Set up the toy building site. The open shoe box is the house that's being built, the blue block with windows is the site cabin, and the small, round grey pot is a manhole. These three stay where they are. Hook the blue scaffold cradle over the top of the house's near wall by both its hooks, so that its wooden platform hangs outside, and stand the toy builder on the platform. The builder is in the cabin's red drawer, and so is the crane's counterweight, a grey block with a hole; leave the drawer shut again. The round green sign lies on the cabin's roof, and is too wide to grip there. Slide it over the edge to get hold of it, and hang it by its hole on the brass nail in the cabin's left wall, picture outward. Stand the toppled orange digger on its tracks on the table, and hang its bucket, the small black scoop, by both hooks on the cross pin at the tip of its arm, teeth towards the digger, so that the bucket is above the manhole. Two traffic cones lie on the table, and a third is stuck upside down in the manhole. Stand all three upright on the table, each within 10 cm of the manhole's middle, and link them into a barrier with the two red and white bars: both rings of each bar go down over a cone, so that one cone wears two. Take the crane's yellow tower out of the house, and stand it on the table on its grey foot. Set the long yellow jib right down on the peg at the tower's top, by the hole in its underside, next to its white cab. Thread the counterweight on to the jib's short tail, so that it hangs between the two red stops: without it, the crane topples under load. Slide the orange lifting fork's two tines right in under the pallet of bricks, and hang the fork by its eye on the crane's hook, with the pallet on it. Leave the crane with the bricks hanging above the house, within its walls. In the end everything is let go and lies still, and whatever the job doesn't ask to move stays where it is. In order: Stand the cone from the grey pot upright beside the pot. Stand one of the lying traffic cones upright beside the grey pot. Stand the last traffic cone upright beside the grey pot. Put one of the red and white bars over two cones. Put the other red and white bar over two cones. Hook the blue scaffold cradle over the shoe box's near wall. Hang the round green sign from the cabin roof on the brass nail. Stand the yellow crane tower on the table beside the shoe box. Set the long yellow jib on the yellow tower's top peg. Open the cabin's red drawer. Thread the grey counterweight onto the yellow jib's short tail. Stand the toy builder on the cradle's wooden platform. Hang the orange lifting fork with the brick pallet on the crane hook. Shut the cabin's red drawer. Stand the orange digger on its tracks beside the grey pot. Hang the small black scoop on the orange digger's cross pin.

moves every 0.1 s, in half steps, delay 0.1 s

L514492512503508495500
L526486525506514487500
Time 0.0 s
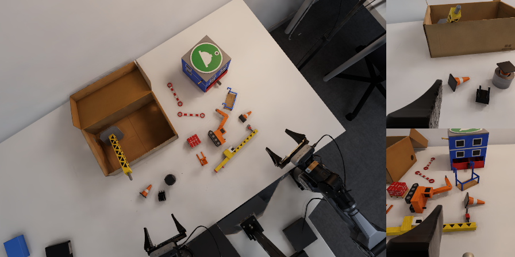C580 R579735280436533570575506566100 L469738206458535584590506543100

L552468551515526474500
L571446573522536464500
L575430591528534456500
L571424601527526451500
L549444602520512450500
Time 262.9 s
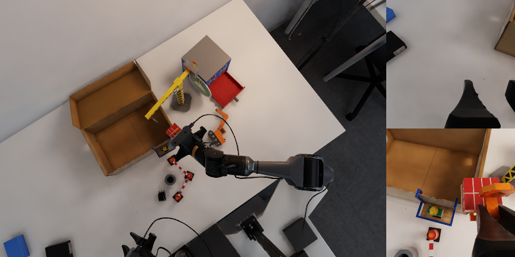C580 R486725284451575545568501573012 L445722194433562541553502585040

R437474527503486507490
R459476520504492505490
R477476516
R490478508
R498478503
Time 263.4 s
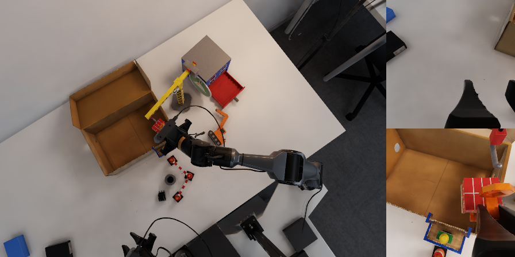C580 R475725288447574541562501578012 L445722194433562541553502585040

R501478503
R501478503
R501476503
R502476501
R502480501
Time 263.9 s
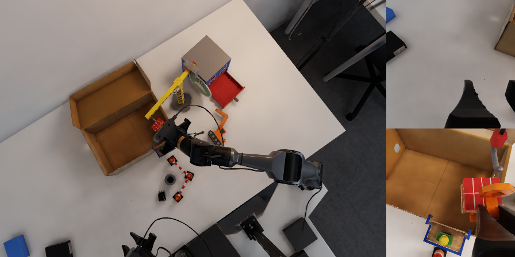C580 R475724288447574542562501578012 L445722194433562541553502585040

R502484501
R502484501
R502486501
R502490501
hold
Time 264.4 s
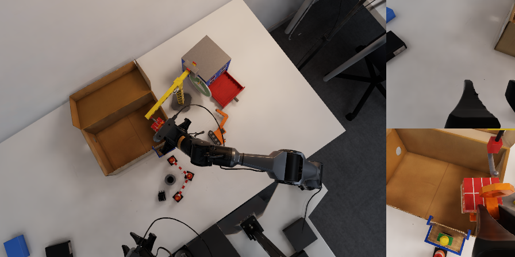C580 R475722288446573542562502578012 L445722194433562541553502585040

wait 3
R496500502
R493498503503502499490
R492498504
R492506502
R492512502
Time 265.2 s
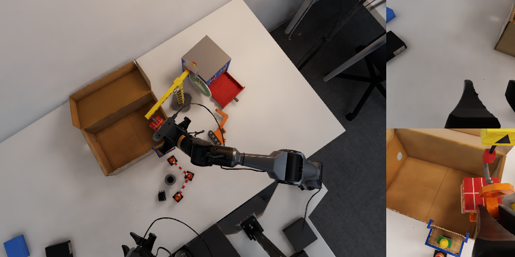C580 R474719289445572543563501578012 L445722194433562541553502585040

R491516503
R489516505
R488516506
R489516509
R487518508
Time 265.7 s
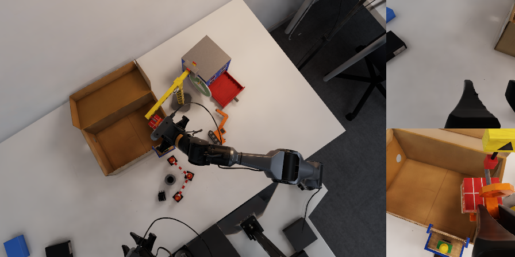C580 R473720291445571544563500578012 L445722194433562541553502585040

R488518506
R487518505
R487518505
R485518507
R488518506
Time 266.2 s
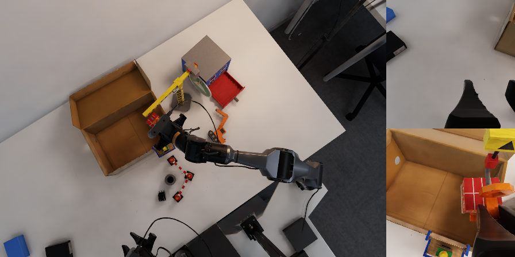C580 R470720292445571544563500578012 L445722194433562541553502585040

R491518503
R494516501
R496514499
R496514499
R497514498
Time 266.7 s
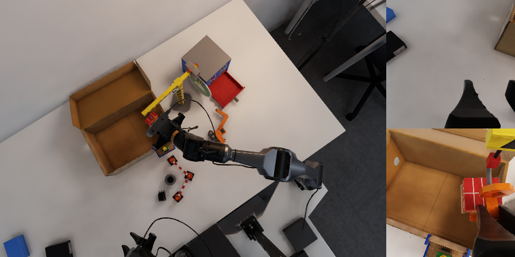C580 R469721293446572544563500578012 L445722194433562541553502585040

R497514498
R498512499
R498508499
hold
hold
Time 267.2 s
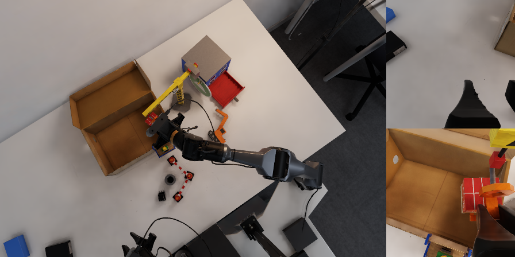C580 R469722293446572543563500578012 L445722194433562541553502585040

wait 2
R494500501500508500490
R491500503500514500490
R492500502500516500490
R497500501501514498490
R498502503501508498490
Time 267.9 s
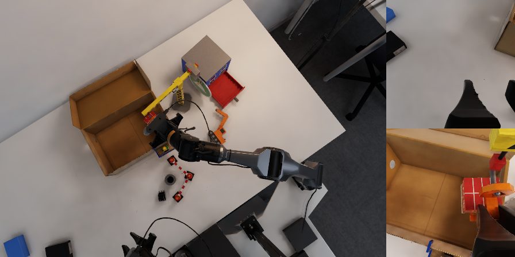C580 R468723294449572546568501574012 L445722194433562541553502585040

R497502505
R495500504
R495500507
R498500506
R501498506
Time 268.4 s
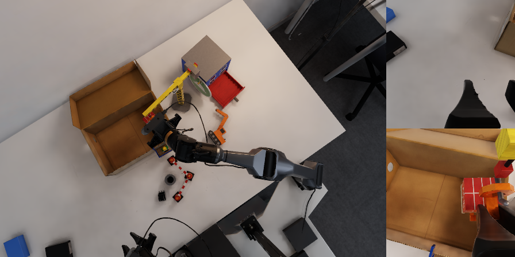C580 R466723295450572547569501572012 L445722194433562541553502585040

hold
hold
hold
hold
hold
hold
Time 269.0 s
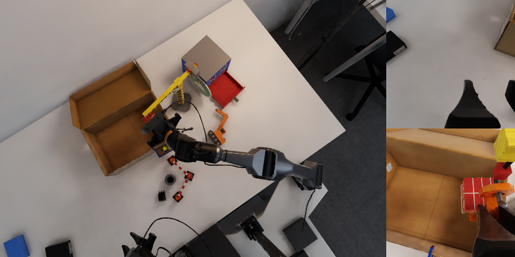C580 R466723295450572548569500572012 L445722194433562541553502585040

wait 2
R500502500
R499506497
R499510497
R498514496
R496510495
R496504495502500504490
R496502495
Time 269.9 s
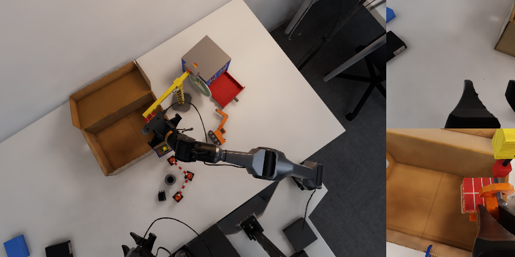C580 R467726295451573548570500572012 L445722194433562541553502585040

R498502496
R499500494
R499500494
R499502494502500501516
R498500496502500501516
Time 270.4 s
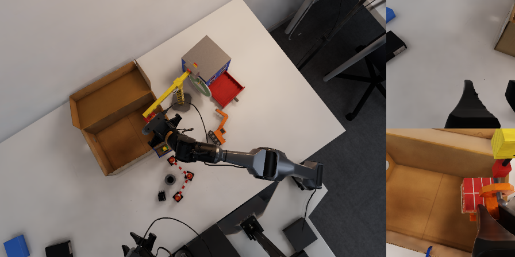C580 R467726295451572548570500572013 L445722194433562541553502585040

R498500496502500501512
hold
hold
hold
hold
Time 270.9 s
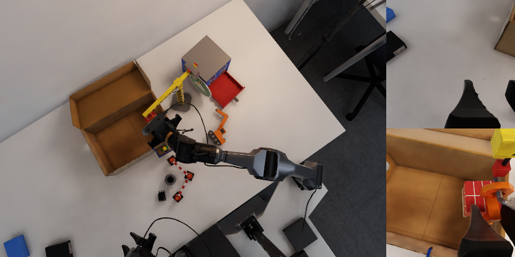C580 R466726295450572549570500571026 L445722194433562541553502585040

R514484487
R526466477
R534452468
R537446465500500500500
R529466476
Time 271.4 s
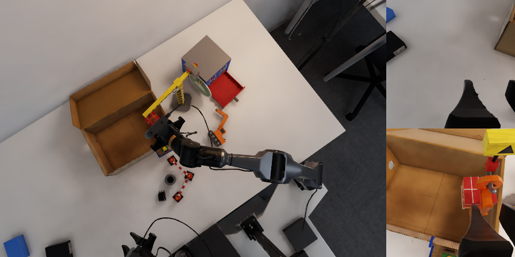C580 R470720291449571549569500572026 L445722194433562541553502585040

R518488491
R510506500499502494500
R509512504499502494500
R508512503499502494500
R508510503499502494500
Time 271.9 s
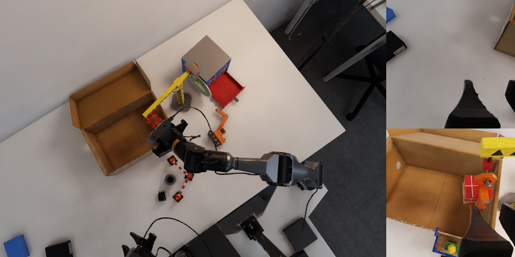C580 R472716288448571548569501573026 L445722194433563541553502585040

R507506505
R503504502
hold
hold
hold
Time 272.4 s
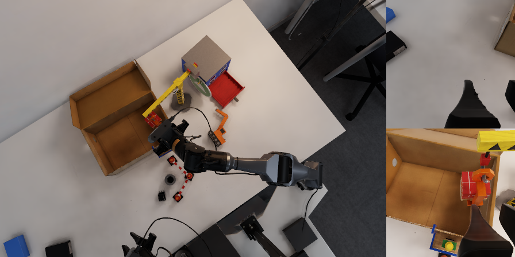C580 R473717288450572549570499572026 L445722194433563541553502585040

hold
hold
hold
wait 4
R516508509501500496500
R534516518500498493500
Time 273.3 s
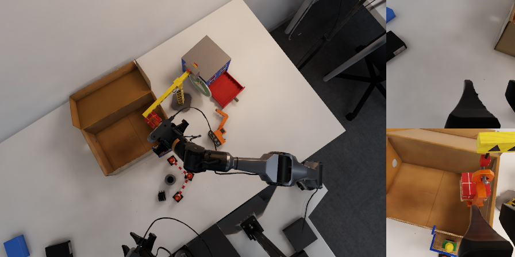C580 R473717289451572549570499572026 L445722194433563541553502585040

R566534541502496487500
R588542559505494486500
R600550574505492489500
R602554581506492495500
R602556581506492499500
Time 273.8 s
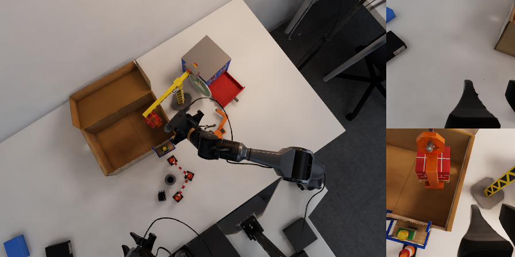C580 R490727300459577549568491573026 L445722194433563541553502585040

R603558576505490503500
R606558568505490506500
R609558564506492509500
R612558556505494513500
R614558550506494516500
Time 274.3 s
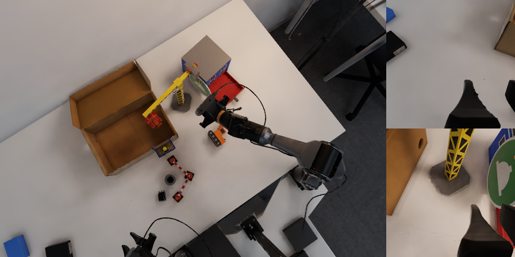C580 R514741316457576549566489574026 L445722194433563541553502585040

R618556540508496520500
R621552533510498521500
R624550525512502525495
R622548521514502529495
R607554525515504527500
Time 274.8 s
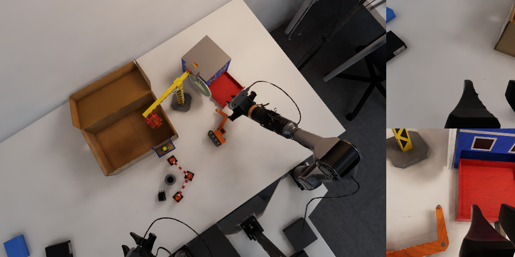C580 R542754325450569553568494573023 L445722194433563541553502585040

R590562528513506526500
R545564536508504520500
R510560541504502515500
R473536547503500509500
R451514553505500506500
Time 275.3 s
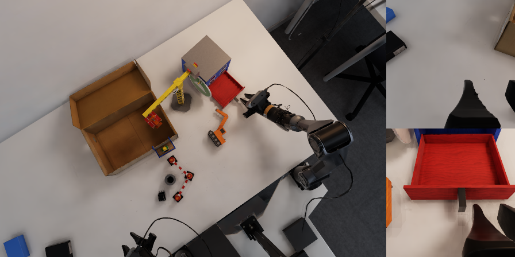C580 R555768332444560557571500570022 L445722194433563541553502585040

R440496558504500505500
R437496556
R436496553
R436496553
R441498549
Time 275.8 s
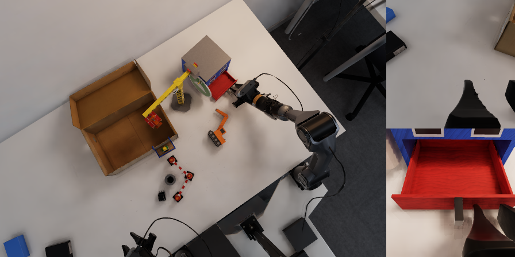C580 R545769344443558559571499570022 L445722194433563541553502585040

R444498546
R456498535
R463498525
R470498518
R473498515
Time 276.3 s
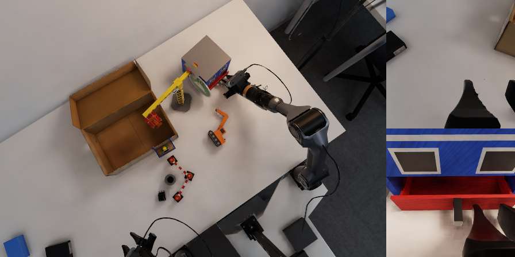C580 R536769354444558559572499569022 L445722194433563541553502585040

R480498508
R482496505
R494486491
R505478479501498506500
R521466463503498507500
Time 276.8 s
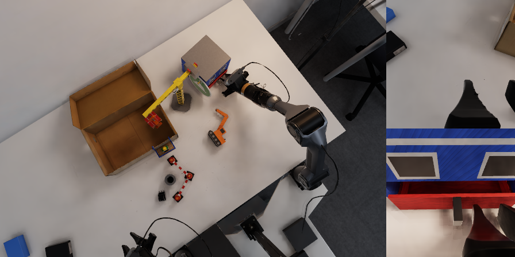C580 R535769355445559558572499569022 L445722194433563541553502585040

R537456450503500507500
R535458456
R527466465
R513476477
R505484486
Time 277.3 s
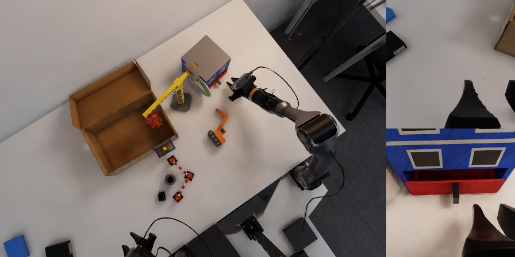C580 R541763348444558559573500568022 L445722194433563541553502585040

R498490492
R497492493
R497492493
R497492493
R497494493
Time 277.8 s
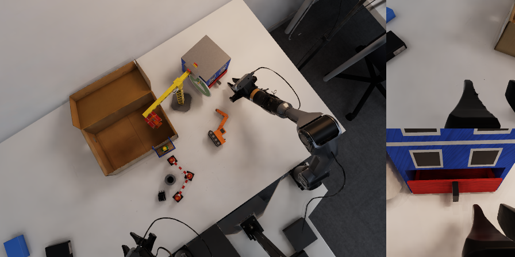C580 R542762347444558559573500569022 L445722194433563541553502585040

R498496496
hold
hold
hold
R508502503493510500508
R518506505484520501508
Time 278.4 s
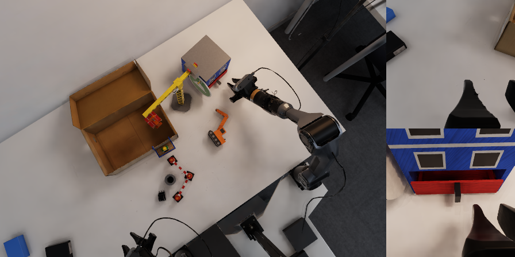C580 R542762347443557559572500569023 L445722194433563541553502585040

R536512508471540504514
R549518510458558508510
R549514500448568512514
R543510491444572517510
R530502474442572521515
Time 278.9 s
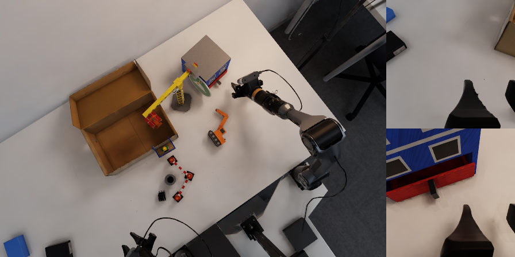C580 R550764347460569560590516541045 L445722194433563541553502585040

R520500460441570522510
R505498440436566526514
R491496425433562529510
R474492407431554530514
R465490396428552530510
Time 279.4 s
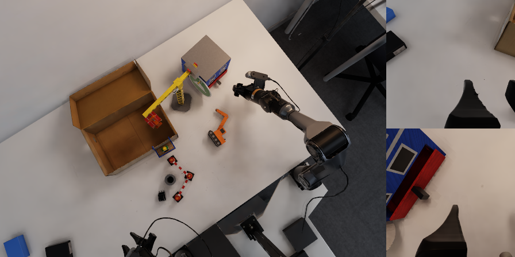C580 R553763337473586544592537485069 L445722194433563541553502585040

R454486383423548530514
R447482373421544530510
R439476363417538528513
R437470356414534526509
R438464355412528522511
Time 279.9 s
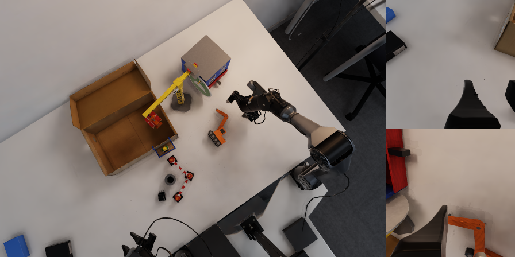C580 R545760315465593508571532438091 L445722194433563541553502585040

R439458353411524519507
R451462378427518515500
R462466403442512511500
R477478442464506507500
R487488466481502504500
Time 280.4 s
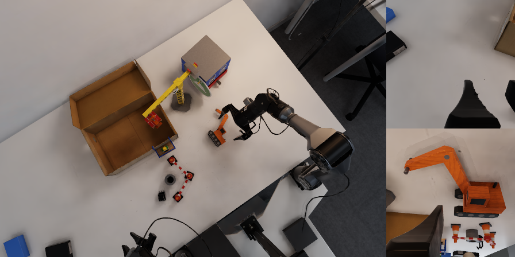C580 R536753293454585473557505418099 L445722194433563541553502585040

R492494480489498502500
R493496483492498502500
R494496484492498502500
R494496484492498502500
R496498488493496500500
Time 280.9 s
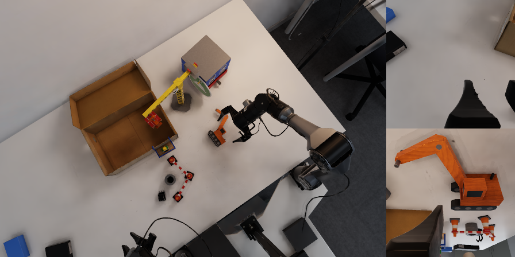C580 R535752291453583470556502417099 L445722194433563541553502585040

R498500492
R498500496
hold
hold
hold
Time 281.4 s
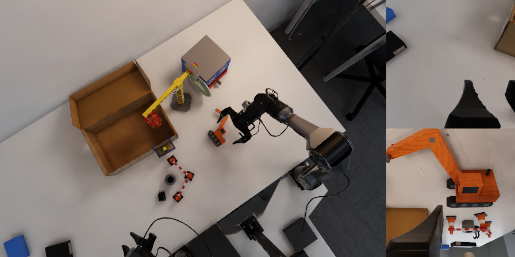C580 R534752290453582467557500418099 L445722194433563541553502585040

hold
hold
hold
R492512497500500500487
R486522495502502501487
R477536491502502501491
